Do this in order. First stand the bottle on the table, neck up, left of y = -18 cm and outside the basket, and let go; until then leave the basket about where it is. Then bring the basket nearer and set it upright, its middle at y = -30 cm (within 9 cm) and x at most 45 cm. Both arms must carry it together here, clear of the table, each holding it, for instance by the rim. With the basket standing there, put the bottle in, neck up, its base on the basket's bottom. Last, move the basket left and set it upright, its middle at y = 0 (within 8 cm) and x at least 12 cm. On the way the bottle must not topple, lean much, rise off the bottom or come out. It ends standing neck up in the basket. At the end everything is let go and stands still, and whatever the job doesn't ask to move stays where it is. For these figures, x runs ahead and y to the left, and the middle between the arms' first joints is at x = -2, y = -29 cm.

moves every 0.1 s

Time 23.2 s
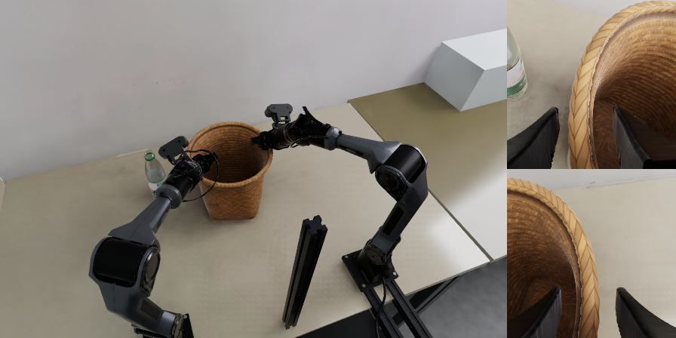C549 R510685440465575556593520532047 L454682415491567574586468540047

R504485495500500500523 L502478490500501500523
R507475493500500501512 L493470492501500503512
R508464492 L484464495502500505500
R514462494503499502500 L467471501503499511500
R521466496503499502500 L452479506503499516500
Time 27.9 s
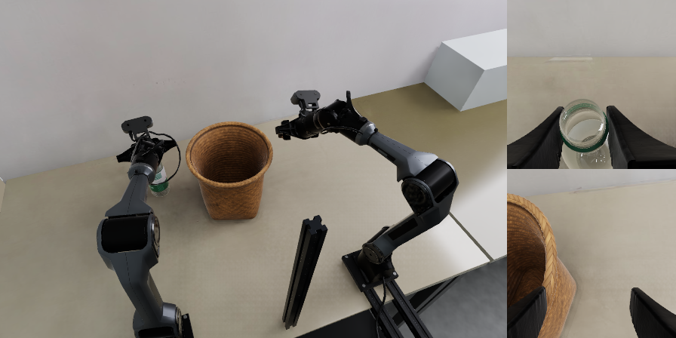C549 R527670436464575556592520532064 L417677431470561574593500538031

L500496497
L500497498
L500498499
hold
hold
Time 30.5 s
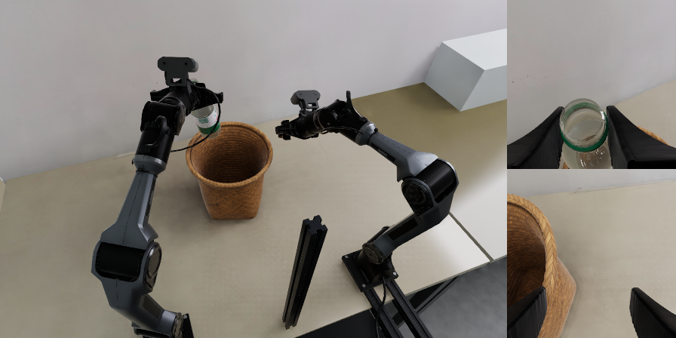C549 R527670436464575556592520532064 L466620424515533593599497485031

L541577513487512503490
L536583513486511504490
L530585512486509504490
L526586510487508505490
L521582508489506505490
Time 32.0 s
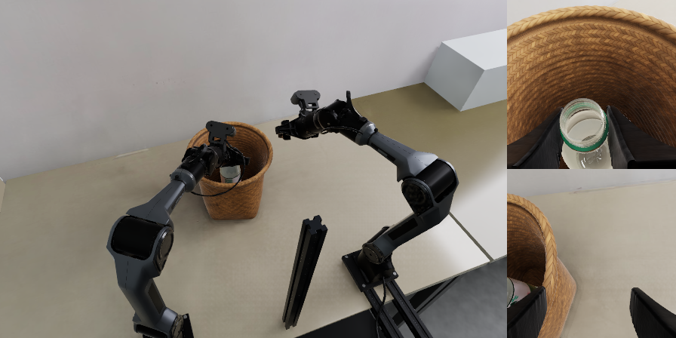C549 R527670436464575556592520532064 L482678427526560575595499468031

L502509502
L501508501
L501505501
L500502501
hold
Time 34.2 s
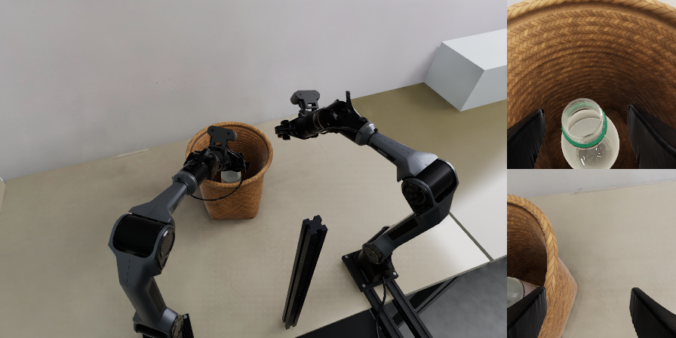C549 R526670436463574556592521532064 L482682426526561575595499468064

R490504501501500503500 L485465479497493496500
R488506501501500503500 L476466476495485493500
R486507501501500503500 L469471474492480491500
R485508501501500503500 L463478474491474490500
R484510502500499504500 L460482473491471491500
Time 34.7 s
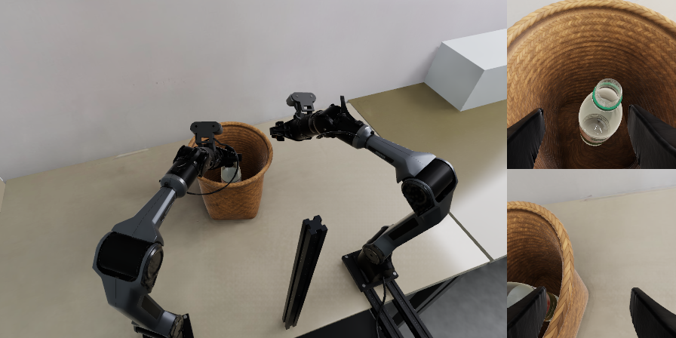C549 R521671436459570558591525533064 L473671417515566574599488491064

R484511502500499503500 L459488473492469491500
R484511502500499503500 L461491473492468492500
R485510501500499503500 L466497475493470493500
R487510501500500503500 L470503477493472494500
R489509502 L476504481495478495500
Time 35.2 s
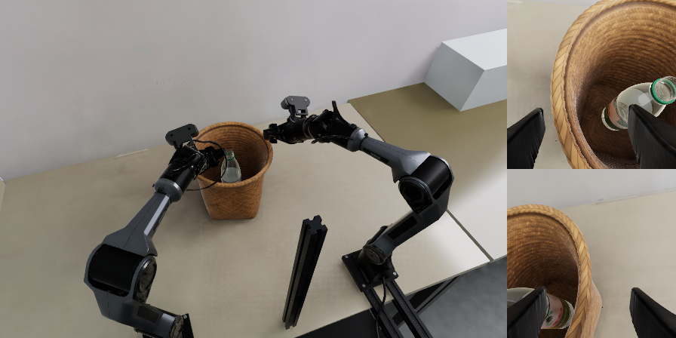C549 R516673436455567559589530534064 L459671408492573568592479533064

R490509502500500501500 L481505483496482496500
R493508502 L487503488497489498500
R496507501 L492500491498494500500
R498506501 L495498494
R499506501 L496498495
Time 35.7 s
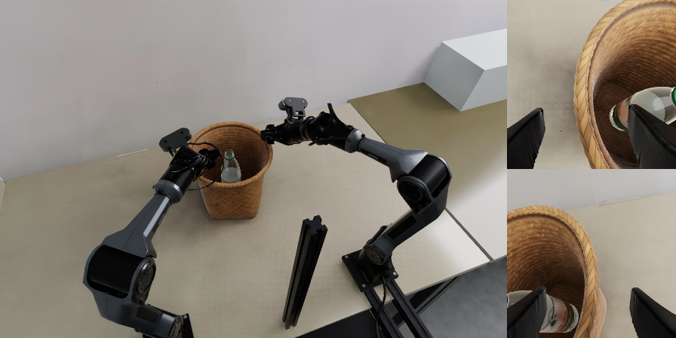C549 R514673436454566559589531534064 L456672406486575565587478544064

R499506501 L496498495
R499506501 L496498495
R499505501 L496498496
R499504501 L498499497
R500502501
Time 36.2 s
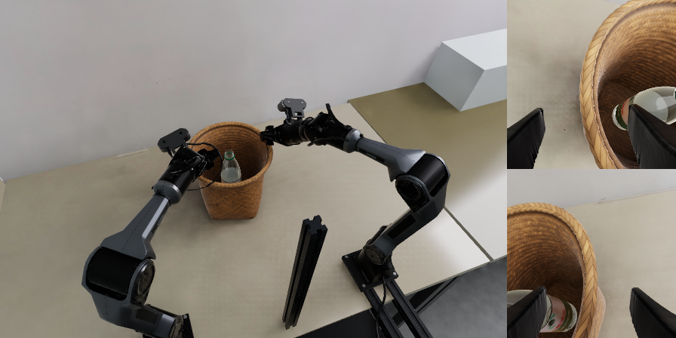C549 R514675437455567559589531534064 L455671405485575565587479545064

hold
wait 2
R495506505 L498507506
R491512510 L496513513
R487517515 L496519519
R486518518 L496525524
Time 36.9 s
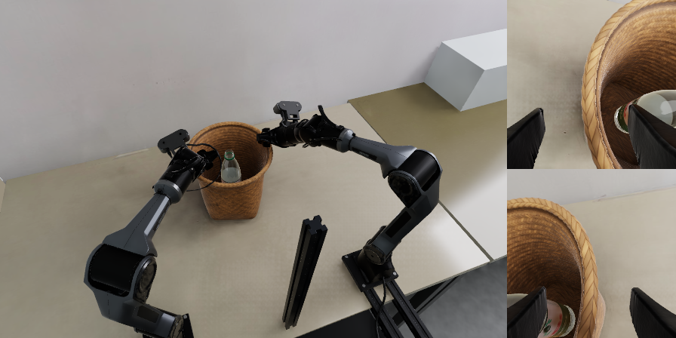C549 R511680440455568558589530534064 L454675407485575564587479545064

R486515517 L496525523
R487511516 L496522522
R490505513 L497516517
R493501510 L498512514
R496497507501500502460 L499508510501500499460
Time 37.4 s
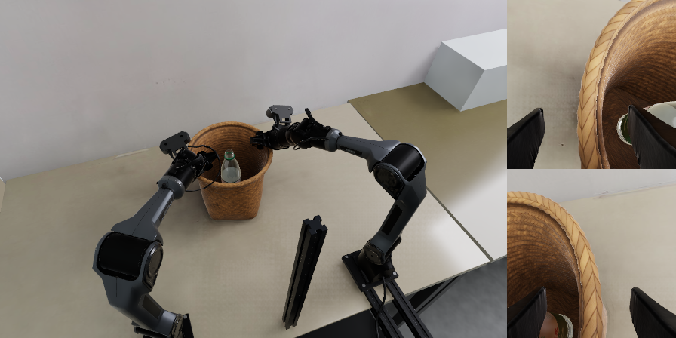C549 R507686444455568557589529535057 L453681413485575564587479545057

R498495505501500502460 L500506507501500499460
R499494504501500502460 L500504506501500499460
R500494504501501502479 L500504505500500500478
R502495504500501501489 L498505503499500500490
R502495504500501501490 L498505503499500500490
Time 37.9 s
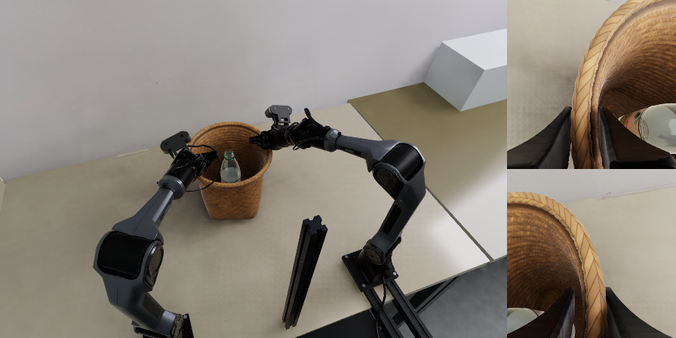C549 R506686444454568557588530536020 L453681414486574565587478544020

R502495504500501501490 L498505503499500500490
R502493503 L498501502
R502490502 L498498501
R502485501 L498493500
R501480500 L497488498
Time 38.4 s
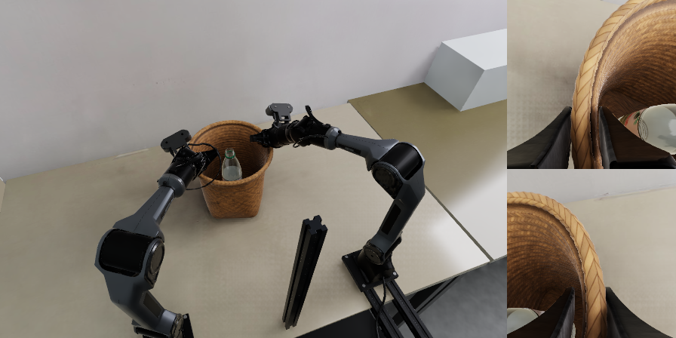C549 R507685445455569557589529535020 L454681415487574566587476543020

R500478499 L496484498
R499479498 L496484497
R500483497 L497488496
R500486497 L497492496
R500489497 L498494496
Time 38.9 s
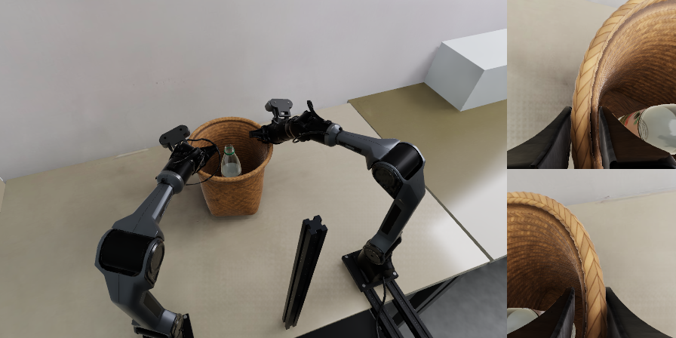C549 R506682446455569557589529535020 L453678415487575565587477544020

R500489497 L498494496
R500489498 L498494496
R500489498 L498495496
R500490498 L498496497
R500492498 L498497497
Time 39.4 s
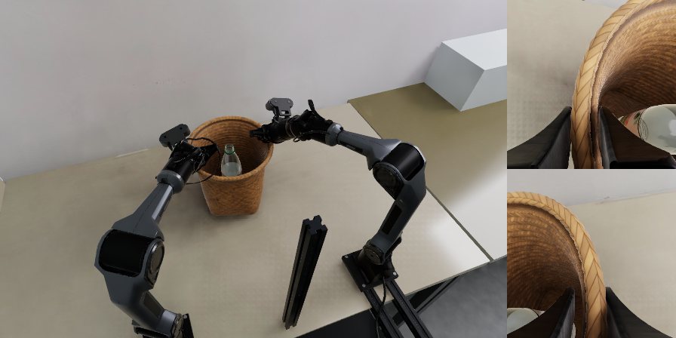C549 R507681445455569557589529535020 L454676415487575565587477543020

R499494499 L497499497
R499495499 L497500498
R499496500 L497501499
R499497501 L497501499
R499497501 L497501500
R499498501 L498502500
R499498501 L498502500
R499498501 L498501500
R500498501 L498501500
L498501500
L498502500
L498501499
L499501499
L499501500
R496499498501500500504 L495501497500499501504
R492498496 L491501495
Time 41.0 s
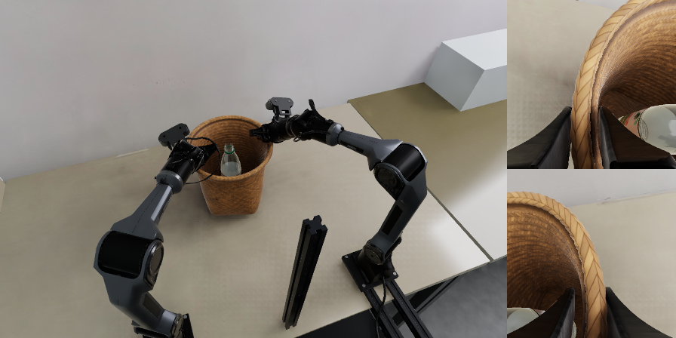C549 R506680444454569557589530535020 L453676415487574566587477544020

R485498492 L484501491
R480499489 L480501488
R475501486 L475502485
R472504484 L472504483
R468505482 L468505480
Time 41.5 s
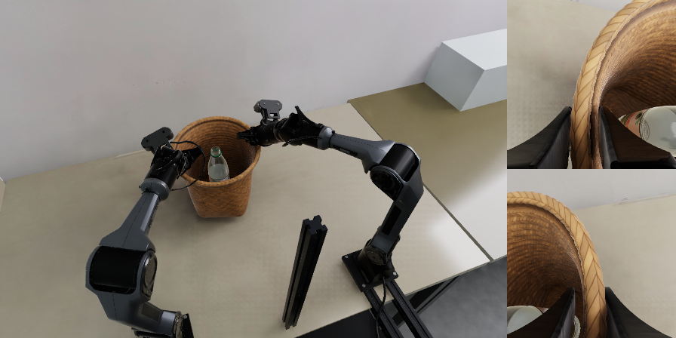C549 R495678439452567557588532535020 L442674409485574566586477546020

R466505481 L466505479
R464505480499501498500 L464504478
R464505479 L463504478500503501500
R465504480 L463503479500503502500
R466504481500502497500 L464503480500503502500
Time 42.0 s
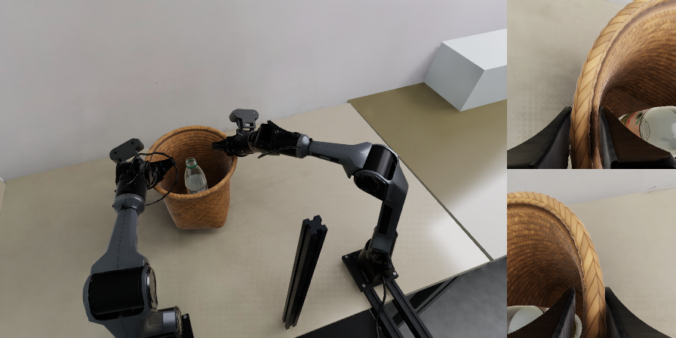C549 R478679429451567556587533536019 L425675399485575564585477547020

R467503482501502497500 L465502481501503502500
R468502482501502497500 L466502482501503502500
R470502483501502497500 L467502482501504502500
R470502484501502497500 L467501483501504502500
R471502484501502497500 L468500485501504503500
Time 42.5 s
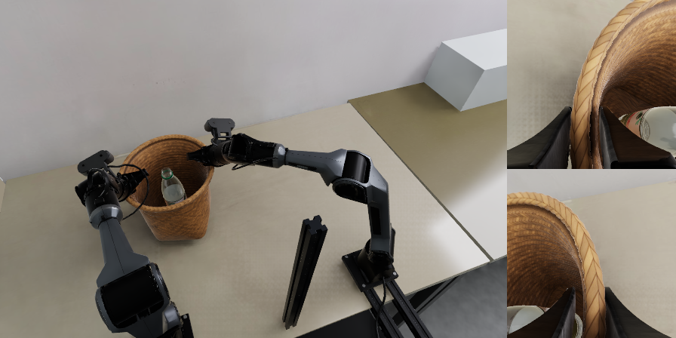C549 R462679419451568555587533536019 L409676390486576563585476548020

R472502486502502497500 L469500486502504503500
R476503488502502497500 L472500489502504504500
R478505490502503497500 L474501491502504504500
R481507493502503497500 L477503494501504504500
R483509494502503497500 L478505496501504504500
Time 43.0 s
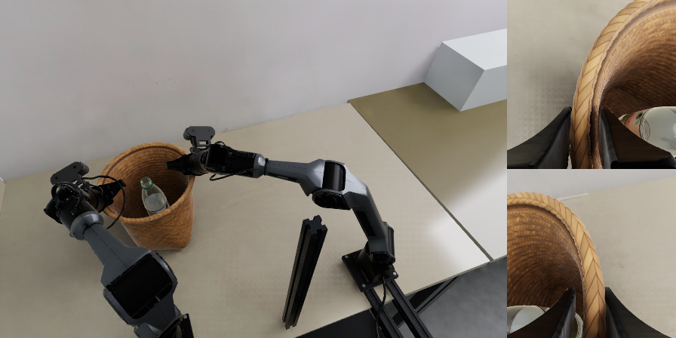C549 R450680412451568554587533537019 L397677382486576563584475548020

R488514497502503498500 L484509500502504504500
R493518500502503498500 L489512503502505505500
R498517504502503498500 L494512506502504505500
R501515507503502498500 L496510508502504505500
R502511508503502498500 L498504509502504505500
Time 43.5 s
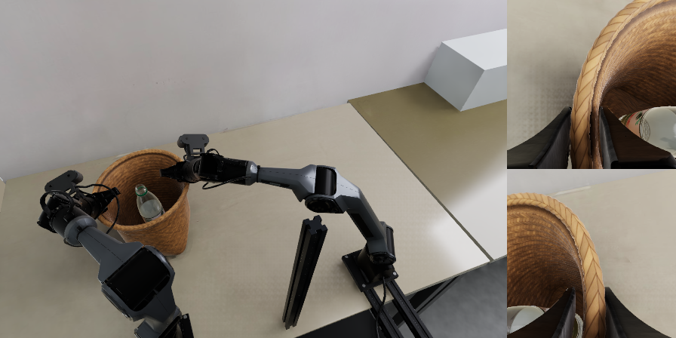C549 R447684410452569555588532536019 L394681380487576564585475547021

R502509507502502499500 L498502508502503505500
R502509507502502498523 L499502508501503505522
R502509506502502498523 L499502508501503505522
R503511505502501496513 L498501508502501503513
R503514502502500495500 L497497511504500502500
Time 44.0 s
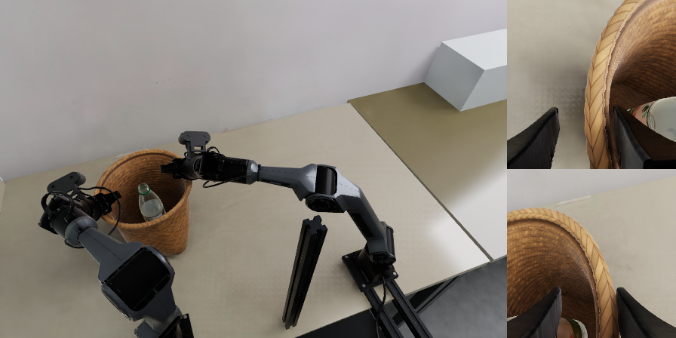C549 R447682412451566557587535534041 L394683380487577563587478544041

R503514500501500495500 L497497510504499502500
R502514499500500495500 L498496508503499501500
R502513498500500496500 L498497505503498500500
R501511498500500496500 L499497502
R501510499499500497500 L500498501
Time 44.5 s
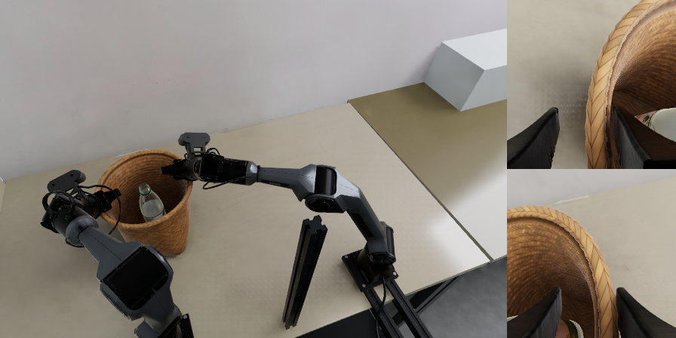C549 R447683412452566558588533535041 L393683382486575565587478544041

R501508499
R502504500
R502502500
R501502500
hold
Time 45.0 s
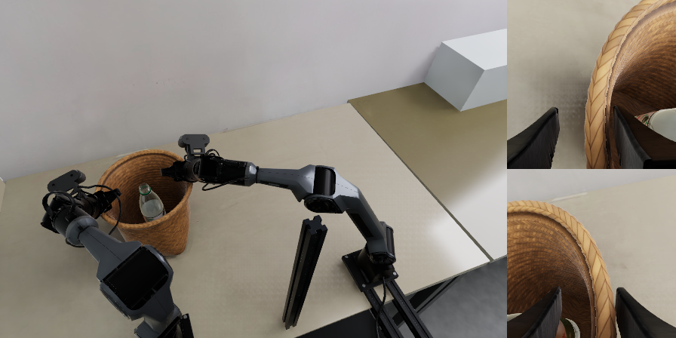C549 R447684412453567558588531535041 L393683382486575565587478544041

hold
hold
R505489496500500500524 L501487495500501501523
R509479493500500500524 L502475490500501501523
R518464487500500500512 L501460478500501500512
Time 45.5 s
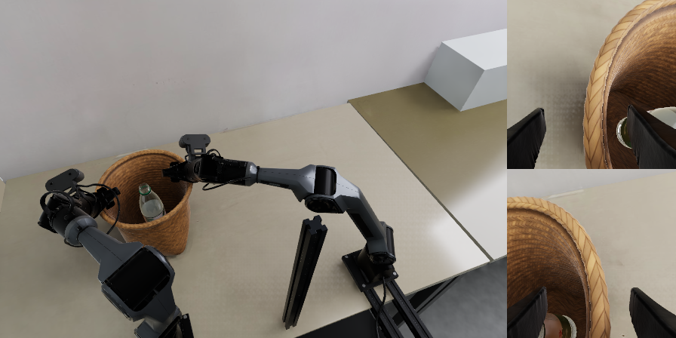C549 R449683411455569557589529534064 L393679380486574565587477544063

R526451483 L498450469
R529451483 L497457467
R529460486 L497467470
R519477491 L499482480498501501500
R510489495 L501491490
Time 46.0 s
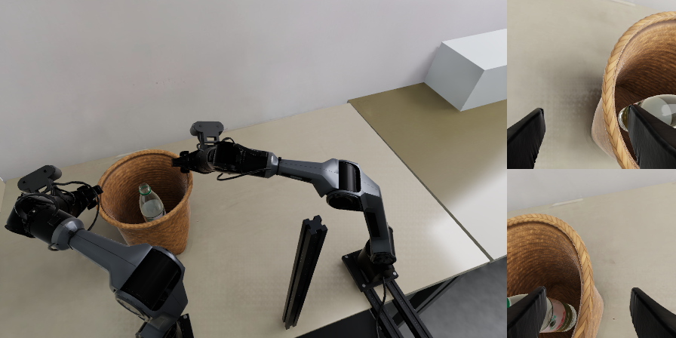C549 R458669406454568558589531534064 L391666370486575565586477545064

R503494497 L503495496
R501495498 L502495498
R501494498 L502496498
R501494498 L502496498
R501494499 L501496498
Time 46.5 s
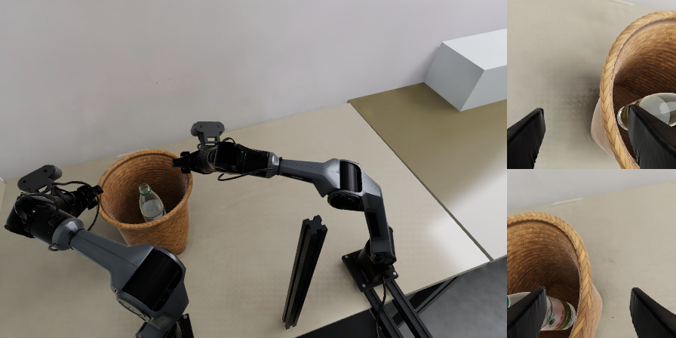C549 R459669406454568557589531534064 L391665370486575565586477545064

R501495499 L500497499
R500498500 L500499499
hold
hold
hold
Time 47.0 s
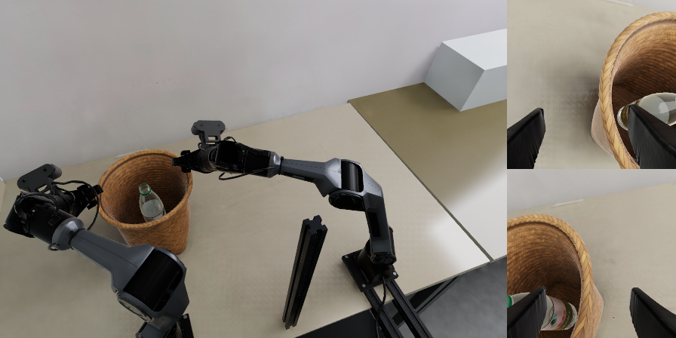C549 R459668405454568558589531535064 L391664370486575565587477544064

hold
hold
hold
hold
hold
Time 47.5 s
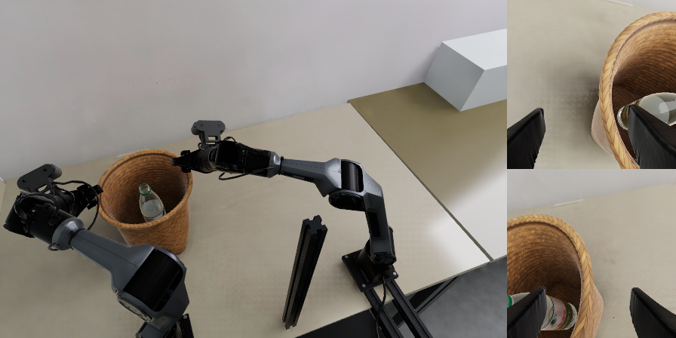C549 R459668405454568558589531535064 L391664370486575565587477544064

hold
hold
hold
hold
hold
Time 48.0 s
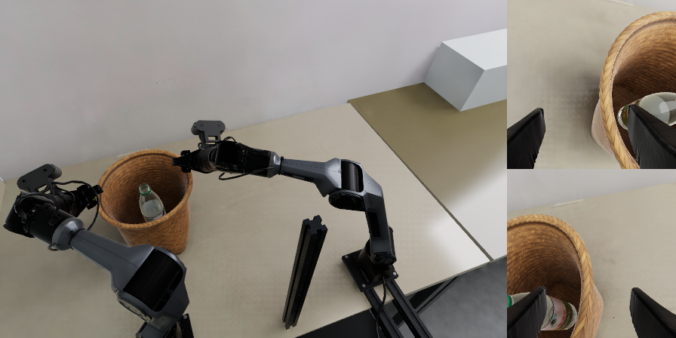C549 R459668405454568558589531535064 L391664370486575565587478545064

done
